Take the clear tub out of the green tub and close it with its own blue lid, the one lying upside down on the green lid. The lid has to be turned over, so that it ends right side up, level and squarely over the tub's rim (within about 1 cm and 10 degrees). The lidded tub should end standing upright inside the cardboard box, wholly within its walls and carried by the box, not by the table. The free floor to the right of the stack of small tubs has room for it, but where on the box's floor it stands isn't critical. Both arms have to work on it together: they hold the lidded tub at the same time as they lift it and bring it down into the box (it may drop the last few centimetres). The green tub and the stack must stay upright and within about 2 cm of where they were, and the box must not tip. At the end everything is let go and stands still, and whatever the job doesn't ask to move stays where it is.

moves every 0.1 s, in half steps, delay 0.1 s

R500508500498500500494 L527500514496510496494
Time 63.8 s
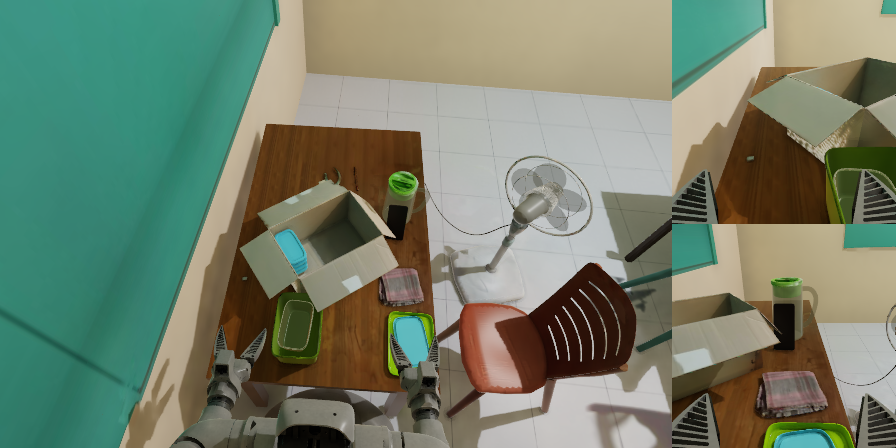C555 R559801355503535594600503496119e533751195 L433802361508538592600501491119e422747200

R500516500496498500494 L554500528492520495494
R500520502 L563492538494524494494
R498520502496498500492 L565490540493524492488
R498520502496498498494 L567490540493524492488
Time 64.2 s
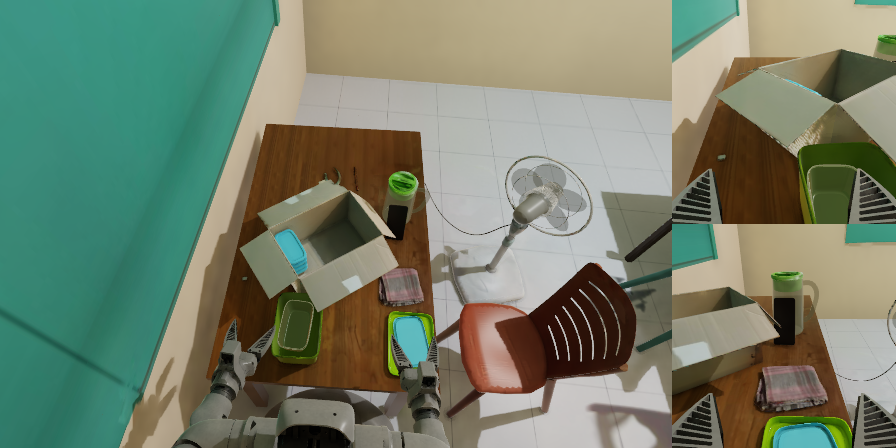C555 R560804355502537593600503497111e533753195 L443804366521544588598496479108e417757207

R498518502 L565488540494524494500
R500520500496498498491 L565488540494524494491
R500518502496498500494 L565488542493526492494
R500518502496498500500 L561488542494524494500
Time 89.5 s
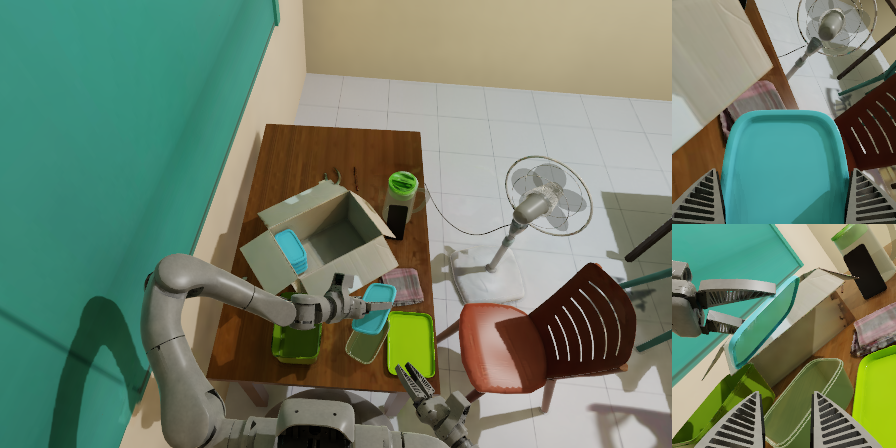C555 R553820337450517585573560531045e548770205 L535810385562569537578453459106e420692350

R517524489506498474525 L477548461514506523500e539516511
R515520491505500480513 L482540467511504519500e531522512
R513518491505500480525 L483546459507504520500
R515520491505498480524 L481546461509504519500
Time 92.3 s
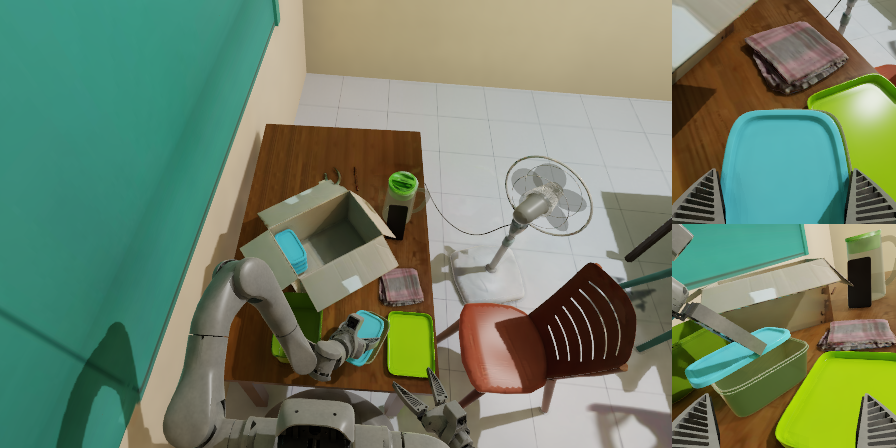C555 R560831333456528585589524539118e547769204 L527835371538578549585492448106e459697350

L525516510502502500500e529510490
L516512505e529504490
L512506503
L513504507
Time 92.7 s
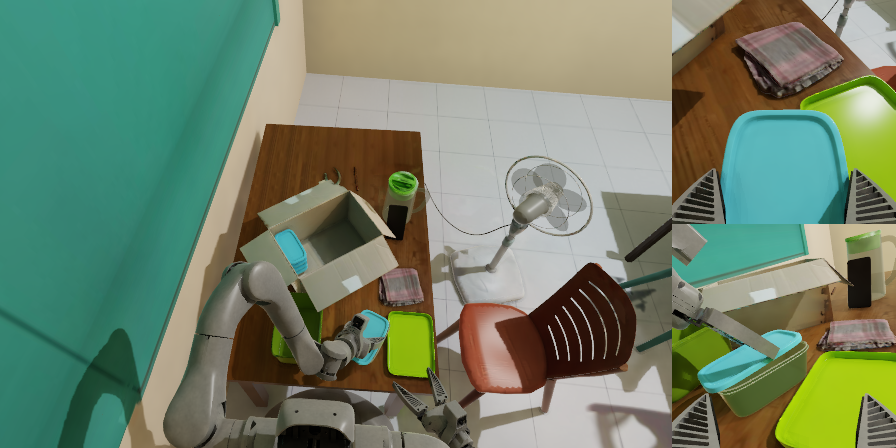C555 R560831333456528585589524539118e547769204 L531837372538578550584493447106e463699349

L514504505
L518502501
L516504501
L512506501498500502500
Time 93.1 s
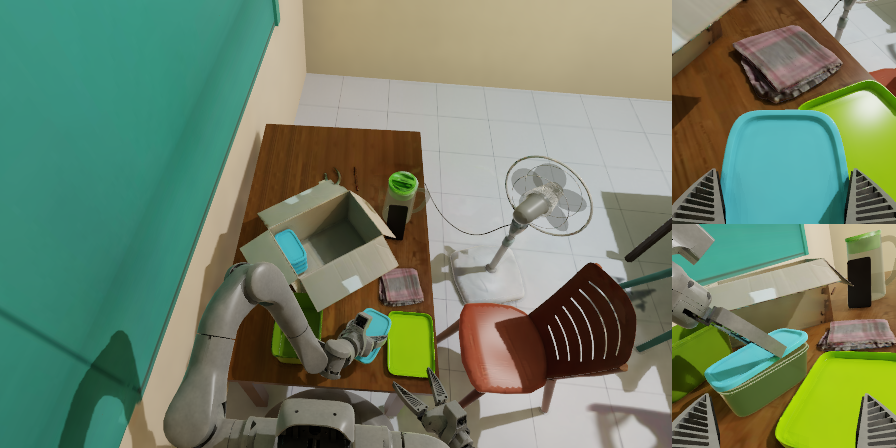C555 R560831333456528585589524539118e547769204 L534838373538578550584493447106e464700349

L508504499
L504506500498500506500
L504510498499500510500
L504510500499500510500
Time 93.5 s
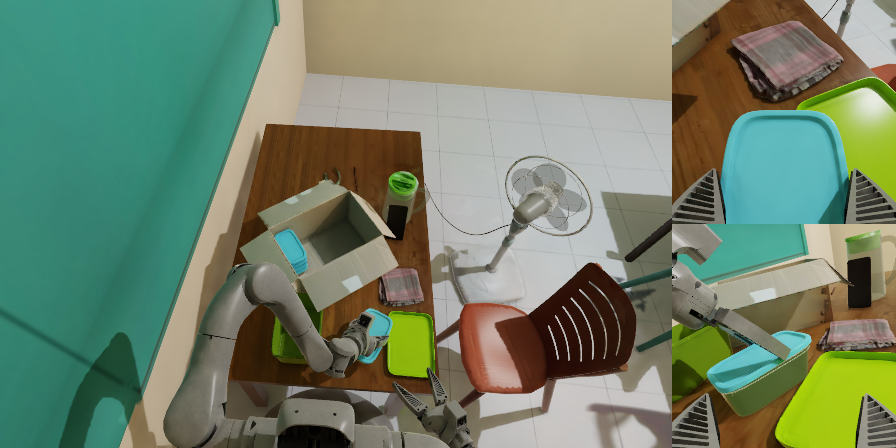C555 R560831333456528585589524539118e547769204 L535839373535580549585495447106e465700348

L502508500499500510500
L502506500498500506500
L502504500
L500502500500500500514
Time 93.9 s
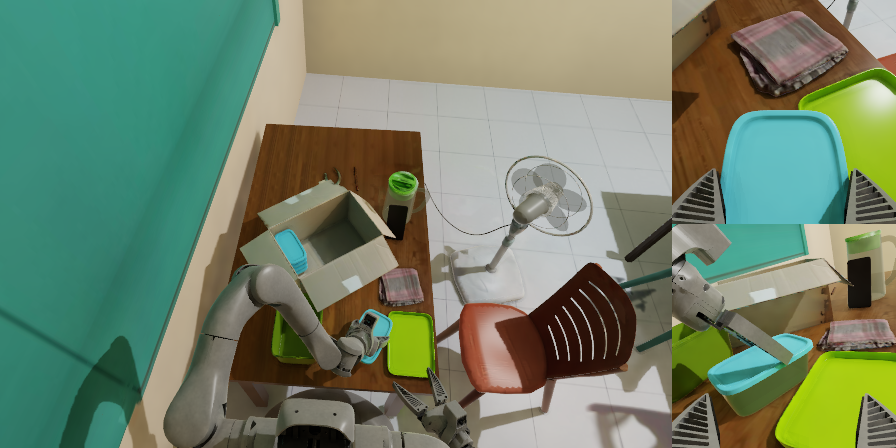C555 R560831333456528585589524539118e547769204 L535840374531582549585499448106e467699347

L500502498500500500514e506496496
L500502498500500500509e506496496
hold
hold
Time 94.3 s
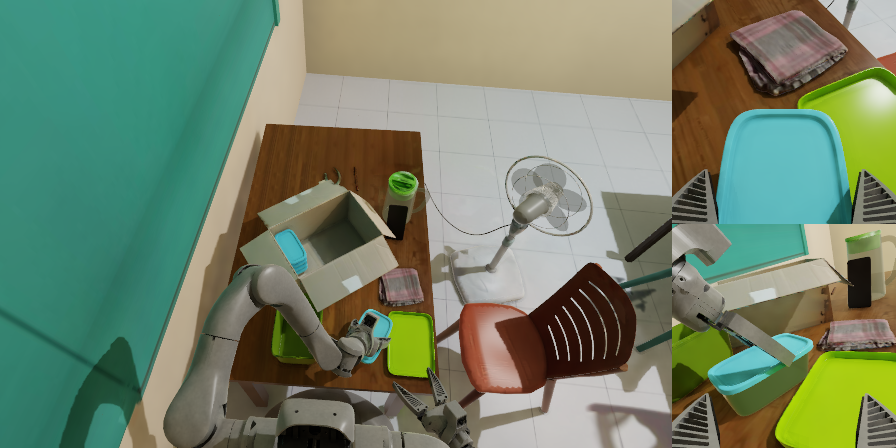C555 R560831333456528585589524539118e547769204 L535840373531582549585499448118e468698347

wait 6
R499498512499496488500 L500470500
R498494524498494476500 L500440500
R497492518499496482500 L502452506
R495494514499496482500 L495464510504508504500
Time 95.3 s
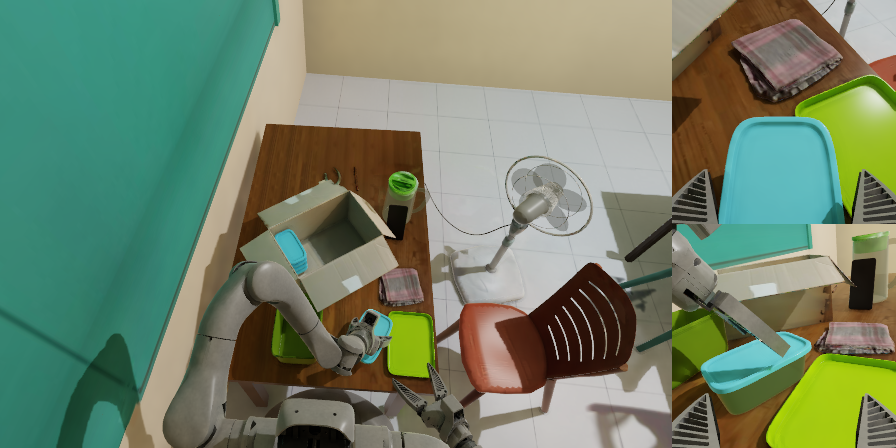C555 R560830337457533584590514541119e548769204 L535833373531582549585499448118e466693346

R495496520496494476500 L493464509508514505500
R492490527496492472500 L491470517515524509500
R492492529496492472500 L485484519519530513500
R490492529498492472500 L487488517521532513500
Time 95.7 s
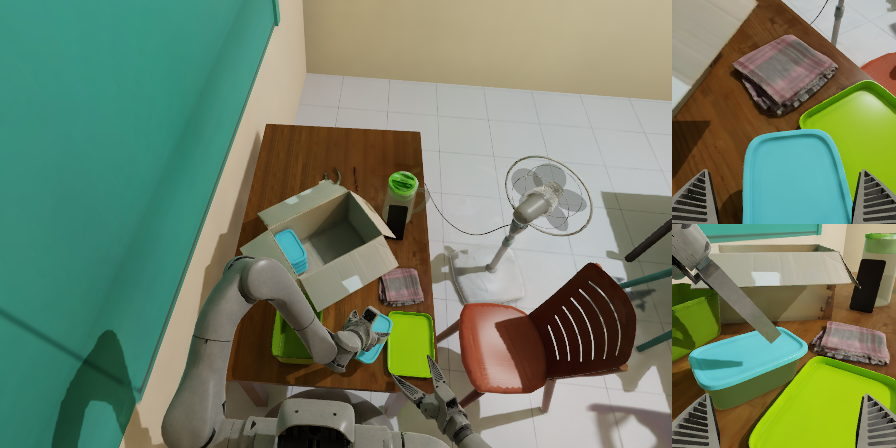C555 R560829341460541582590499544119e550768203 L533829376533580551578507438118e466687343

R492492527498492472500 L489488517521532511500
R492490527498492472500 L487488517521532511500
R492492529496492472500 L489488517521532513500
R492490529496492472500 L489488515519532513500e498494498
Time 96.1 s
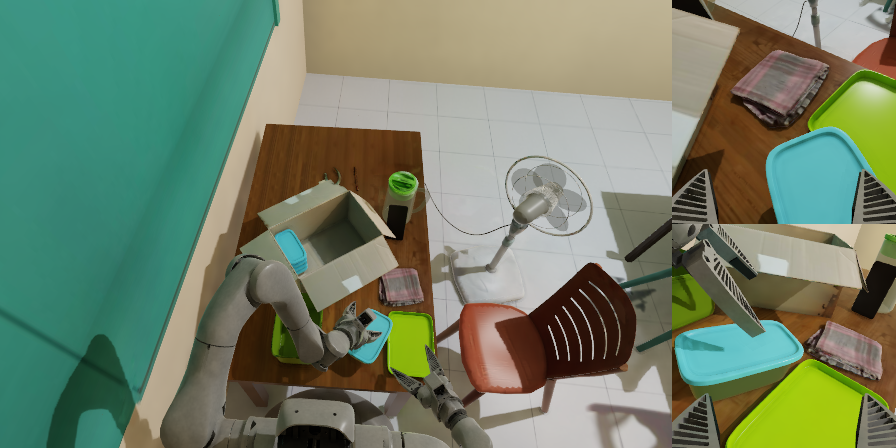C555 R560828347466551579585481549119e554768203 L529827379538575554561523424118e470684340

R492488531498492472500 L489490515519532513500e488498507
R492488533500492472500 L479492519519530513500
R492488533498492472500 L483492519521530513500
R492486533498492472500 L487490517521532513500e490502507
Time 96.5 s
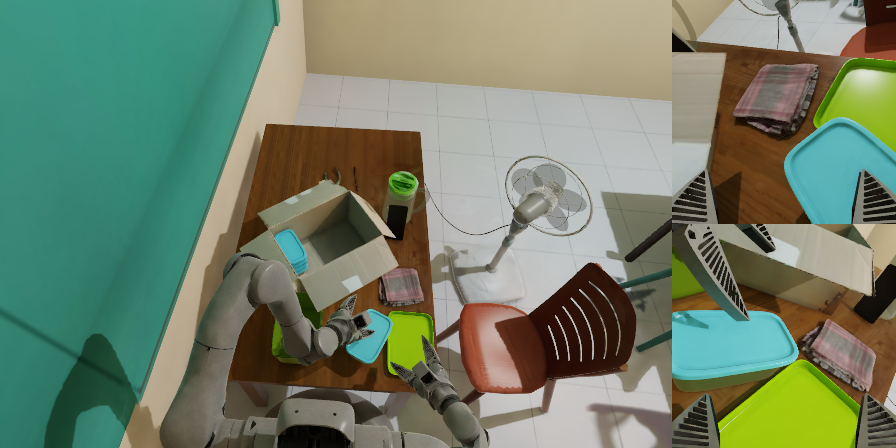C555 R559827352473559576576465554119e560769205 L526825383544571555540539417118e470683339

R492486533500492472500 L489490515521532511500e475502516
R494486532500492472500 L480492523519528511500
R494486532498492472500 L483492521519528511500
R492486533498492470500 L487488521521530513500e473500514
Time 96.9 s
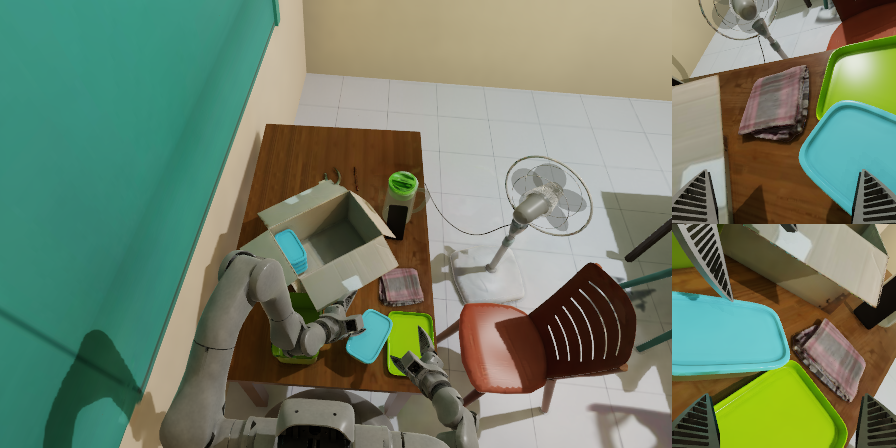C555 R559826358482564574564451559119e569772210 L523824386551567553517553417118e468683341

R494486534500492470500 L489488519521532513500e459500521
R496484532500492474500 L484490525519526509500
R496486526499494478500 L485494521517522509500
R498488522499496482500 L493492517515518507500e467500514
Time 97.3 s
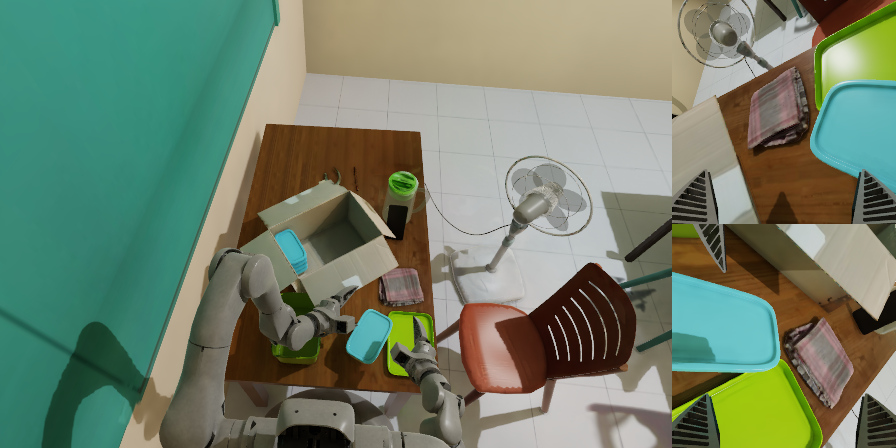C555 R558824364492569572549440563119e582775222 L520822389557564550493565425118e463683343

R499488516501498490500 L497494510508510503500e453500519
R499490512501498492500 L495496512506506502500
R499496510499496490500 L498496506506510504500
R501494512499496490500 L495498508506510504500e467500512
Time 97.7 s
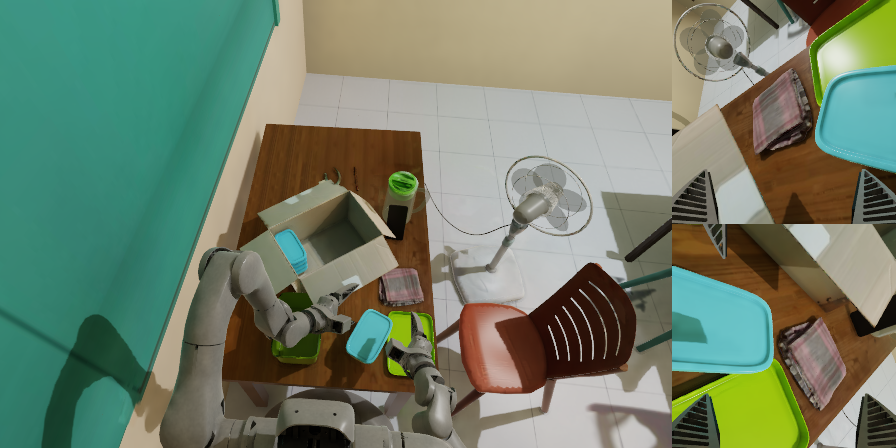C555 R558823367495569572544437564119e588776229 L519821390559563550486569429118e458683345

R501494512499498490500 L495496510508510503500e455502515
R501494510499498490500e504512528 L495496512508508503500
R501492514501498490500e498516522 L497496508506510504500
R496500506 L498498506504506502500e476500506
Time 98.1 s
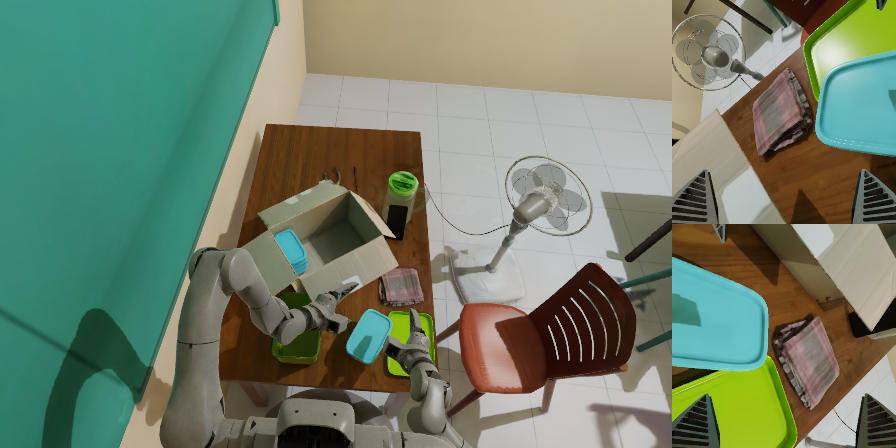C555 R558822369499570572538434565119e592777235 L518821391561563548479571433118e453683346

L500496506e476502508
hold
hold
L504500498
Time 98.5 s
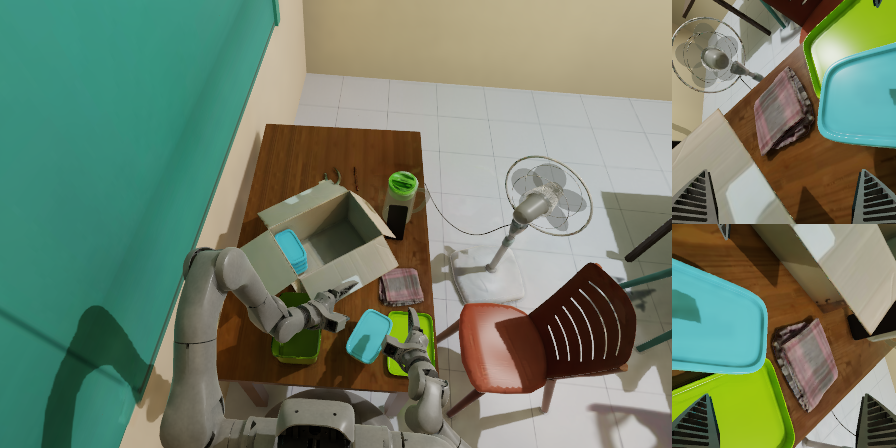C555 R557822370500569572537433565119e591778237 L517820392561563548478572434118e451683347

L504500498
hold
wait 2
R490528505 L507526487
R482554507 L510552473
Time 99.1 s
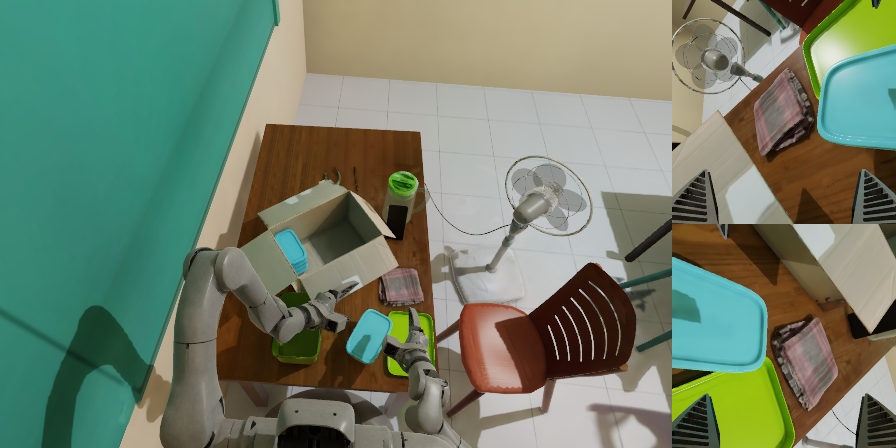C555 R557823369500570572537433565119e591779236 L518821392562562548478572435118e450684348

R483556511 L514564477e484566529
R483550513e457524491 L517562489e472568528
R479550513e457524493 L510560501
R477550512 L516558501
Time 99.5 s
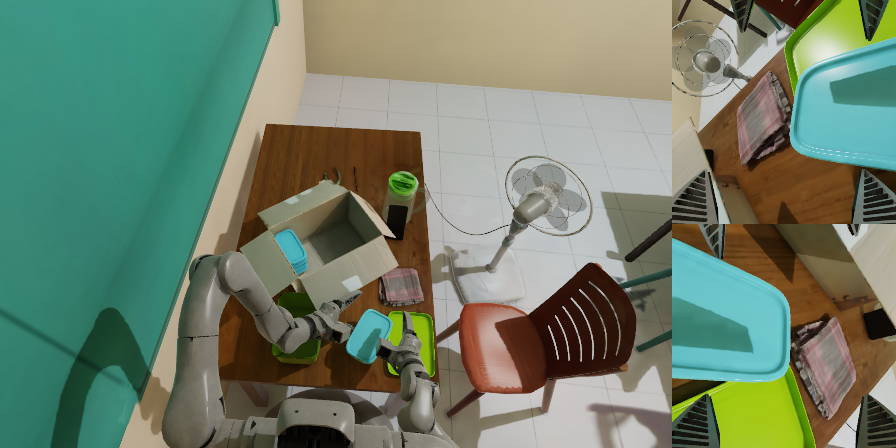C555 R554834371500570572537433565119e585782235 L522832388562562548478572435118e449695352

R483526513 L518534497e487542511
R483506511 L516514493e477522510
R485496513 L506506496
R487498511 L509504491
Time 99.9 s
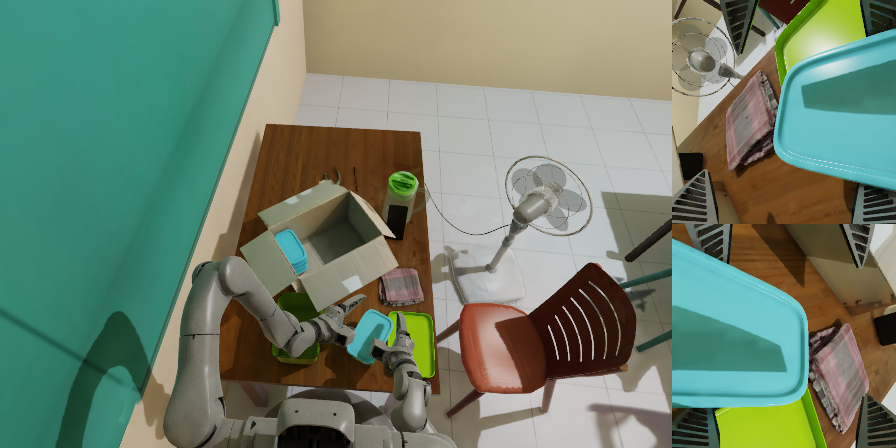C555 R551839373500570572537433565119e581785236 L525838388561562548478573435118e447703354

R488496507 L511498491
R488494503 L511494489e482502503
R488478499e490506501 L511478487e474488502
R486462497e492506503 L509462485
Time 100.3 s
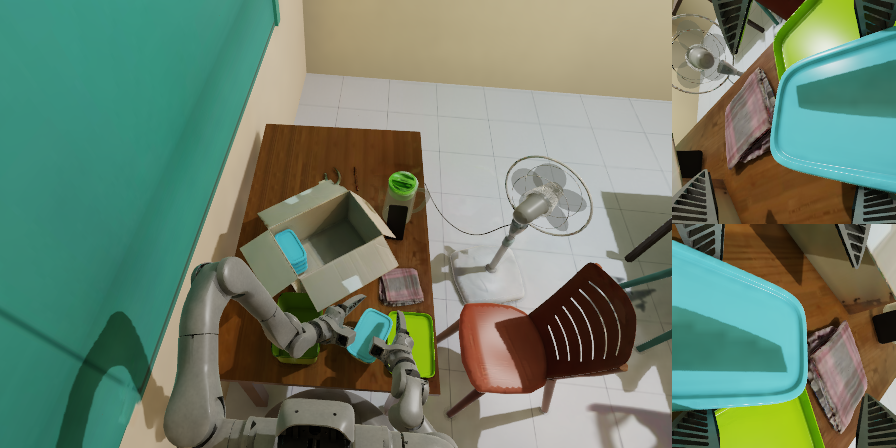C555 R551838374502570571537433565119e581786238 L525837388560563549477572435118e445702354

R486454497 L509452487
R486454495 L511450489
R486472499 L512468493e482478497
R486488501e492504501 L512484495e486494499
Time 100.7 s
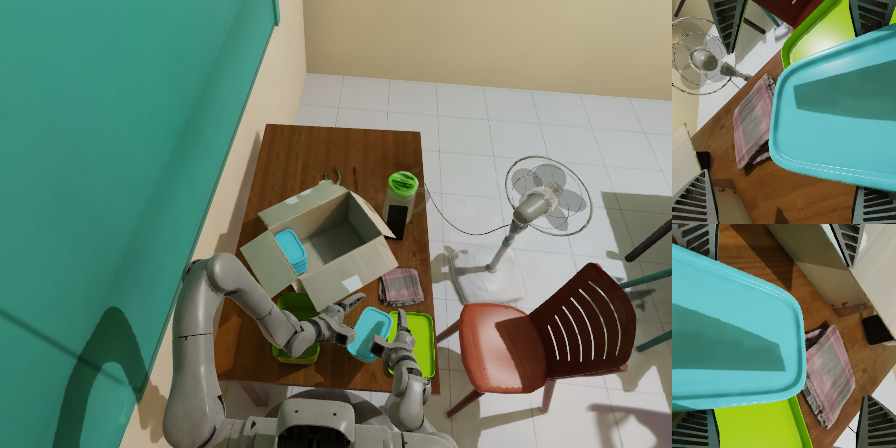C555 R551831373501570572537433564119e581786239 L524831387560563549477572435118e443697353

R488496499e490504497 L512492493
R488498499 L513494491
R488500499 L513494491
R488500499 L513494491
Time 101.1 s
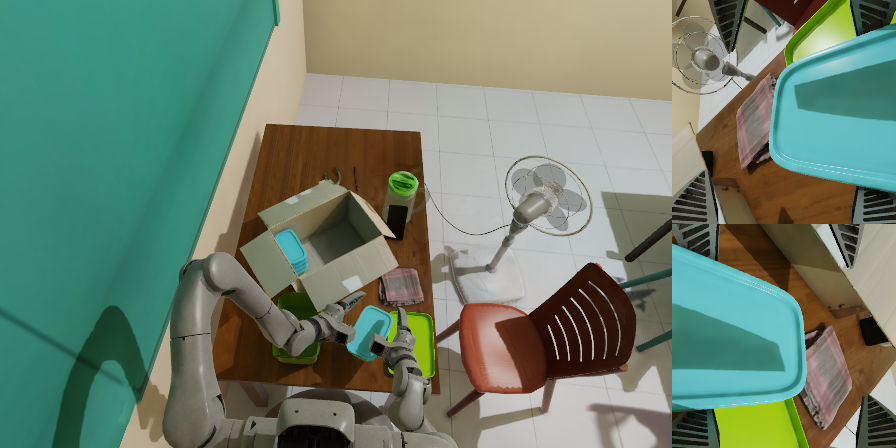C555 R551830373501569572537433564119e581786240 L524830387560563549477572435119e441696353

R488500499 L513494491
R488500499 L513494491
R488500499 L513494491
R488500499 L513494491
R488500499 L513494491
R488500499 L513494491
R488500499 L513494491
R485476515500490500500 L506470500500496498500
R482450531502482500500 L501444510500488496500
R478418554504472502500 L494414524504478496500
R470402562504466500500 L488400531504472496500
R468394564506464498500 L486392531504472496500e455450481
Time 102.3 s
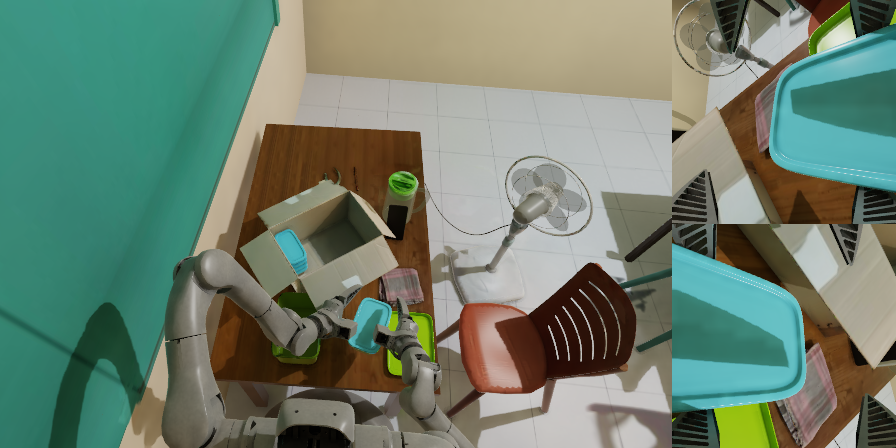C555 R549820380492569571530433568119e586786248 L521819390553563557486573433119e439689351

R466394564506464500500 L486392533506472496500e455456481
R464402563504466500500e555468602 L484398533504472496500
R466402564504466500500e560454608 L488400535504472496500
R469408572506470496500 L493404545506476496500
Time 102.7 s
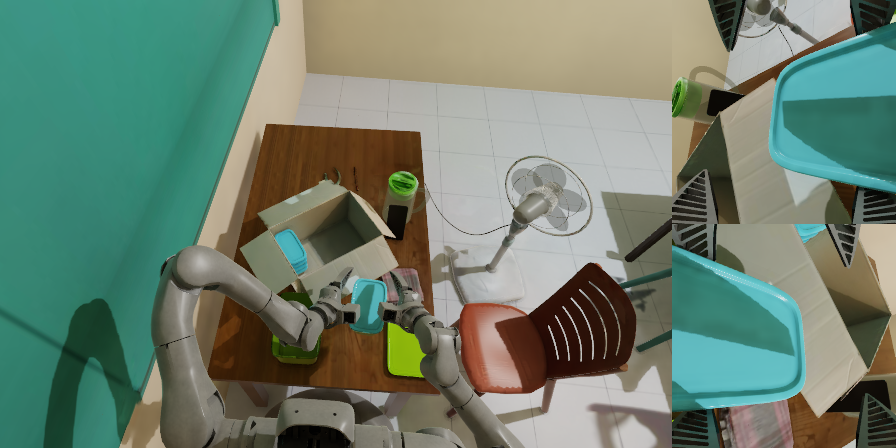C555 R545801393476568569514432572119e595782267 L515800397539562568501573432119e433679347

R465418575506472496500 L492414553506480496500
R465436571504478500500e526450594 L488432559506484496500
R464450567504482500500e526446582 L488448559504488494500
R470460556502486498500 L494458553504490494500
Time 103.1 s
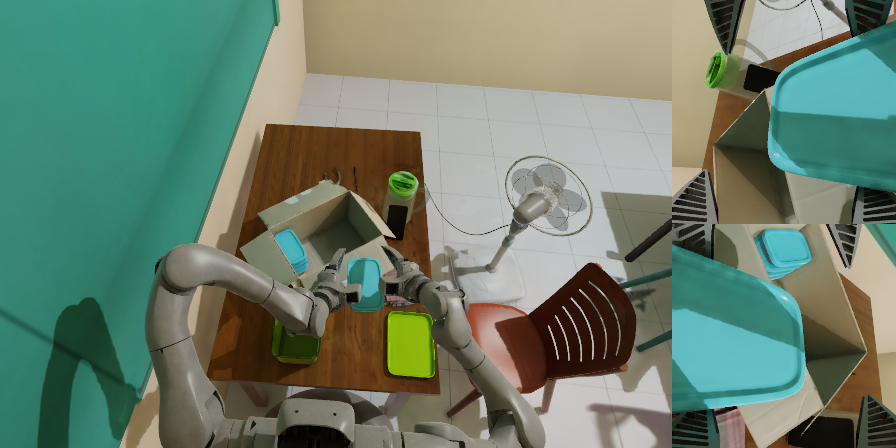C555 R539788409466568565501431572119e601773289 L510787408529561574512574434119e431672342

R468464558502488498500 L492466557504492494500
R462474563502488500500e495466571 L486476561502492496500
R460474565502490500500e495462569 L482478565502494496500
R464474565502492500500 L485480569502496494500
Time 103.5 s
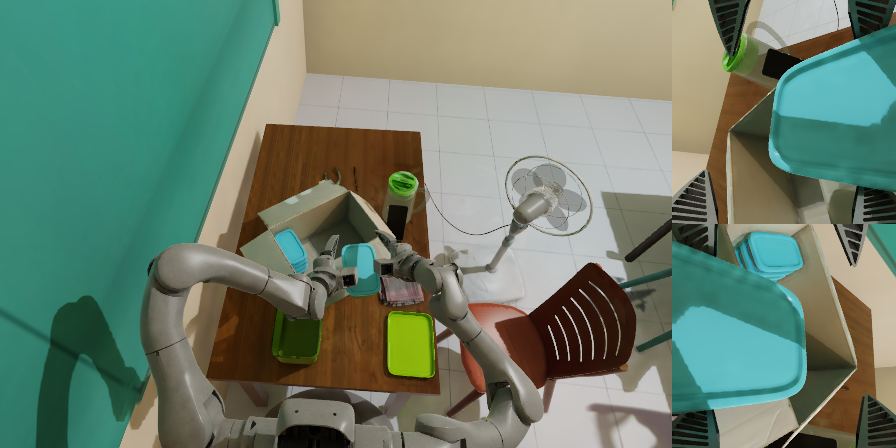C555 R535786422464569563495431573119e600767302 L506784419525561575516574435119e428671342

R458474567502492500500 L481484569502494494500
R456480567500492500500 L479488570502494494500
R467482540500494502500e491472541 L491492543
R465484541502492502500e493468539 L491494543500498496500
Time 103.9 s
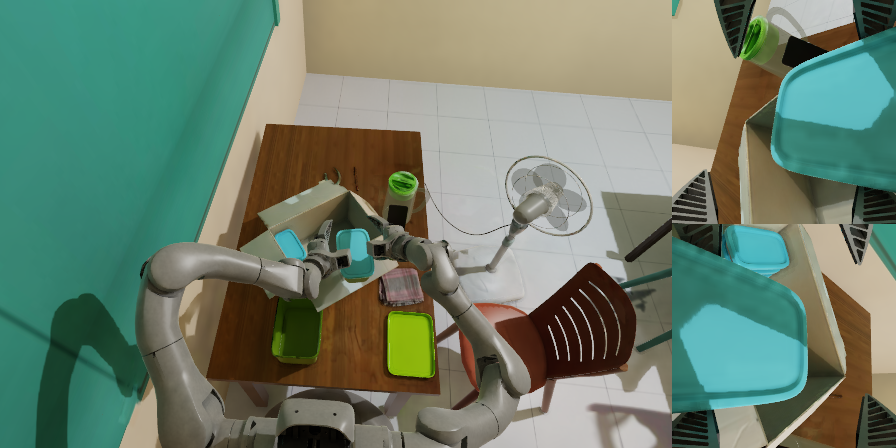C555 R531784433463570562493432573119e596763313 L501783430524560576520574436119e425672342

R466486554500492500500 L488494555500498496500
R458482561500492500500 L482492561500496494500
R456484561502492500500 L480494561500496494500
R454486563502492500500 L480496565500496496500
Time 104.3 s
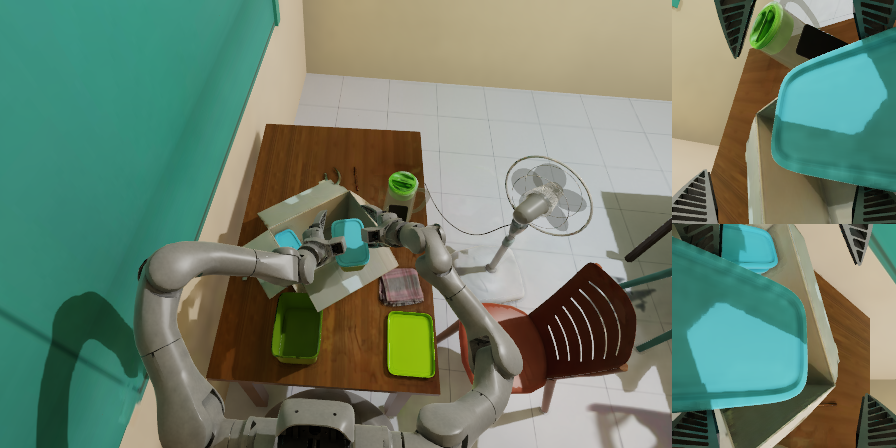C555 R527784444462570560490432573119e591758322 L497782440523560576522573435119e424673342

R459486549500494500500e469466544 L486496553e491520511
R459486551500494500500e469462544 L485496551500496496500e489522511
R460480561500492500500 L482496559500496494500
R463482545502492502500 L487494545
